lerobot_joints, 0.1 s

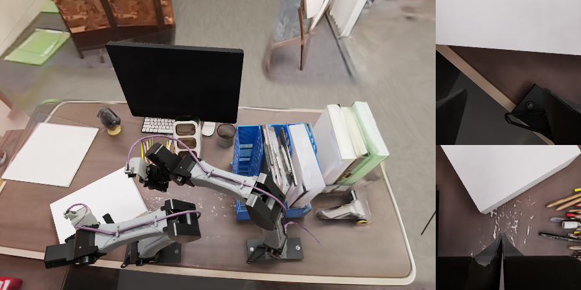R joints 60 107 90 -27 -24 -20, 198 229 185, -2 78 -63, 100 1 -1, 0. L joints 101 47 40 -65 30 62, 26 385 122, 43 36 -82, 58 -81 -5, 87. Camera -127 -7 976, 54 -2 -84, -3 -100 0
{"right_j1.pos": 59.9, "right_j2.pos": 107.2, "right_j3.pos": 90.5, "right_j4.pos": -26.9, "right_j5.pos": -23.6, "right_j6.pos": -20.2, "right_grip.pos": 0, "left_j1.pos": 101.5, "left_j2.pos": 46.5, "left_j3.pos": 39.7, "left_j4.pos": -65.1, "left_j5.pos": 29.8, "left_j6.pos": 62.3, "left_grip.pos": 100}

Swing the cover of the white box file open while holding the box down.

{"right_j1.pos": 59.9, "right_j2.pos": 107.2, "right_j3.pos": 90.5, "right_j4.pos": -26.9, "right_j5.pos": -23.6, "right_j6.pos": -20.2, "right_grip.pos": 0, "left_j1.pos": 102.2, "left_j2.pos": 46.3, "left_j3.pos": 37.8, "left_j4.pos": -65.9, "left_j5.pos": 35.4, "left_j6.pos": 62.9, "left_grip.pos": 100}
